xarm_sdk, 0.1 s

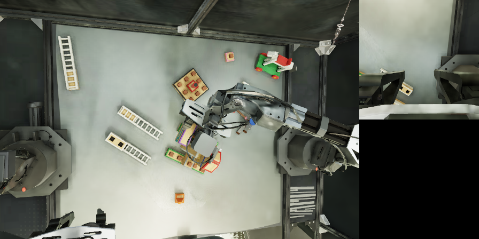R 90 17 109, -43 26 -86, -46 -89 -4, 31. L -98 296 195, -5 -1 -100, -1 100 0, 49. Camera 144 198 711, -3 -24 -97, 1 -97 24
right.set_servo_cartesian([90.4, 16.8, 109.2, -177.6, 30.1, -26.2])
right.set_gripper_position(478)
left.set_servo_cartesian([-98.4, 295.7, 194.8, -179.7, -3.0, -179.3])
left.set_gripper_position(773)

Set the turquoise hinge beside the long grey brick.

right.set_servo_cartesian([90.5, 15.8, 91.1, -179.1, 30.0, -27.0])
right.set_gripper_position(0)
left.set_servo_cartesian([-98.5, 295.8, 194.9, -179.7, -3.0, -179.3])
left.set_gripper_position(780)
